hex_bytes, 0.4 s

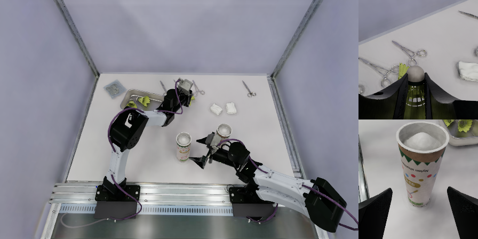R 66 813 336, -91 12 41, 41 -3 91, 84. L 53 831 668, 56 14 82, 82 3 -57, 20. Camera 963, -1 86 52, 100 1 0

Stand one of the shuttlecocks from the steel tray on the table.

80080080080080080000466A94089677F9197F1C3E
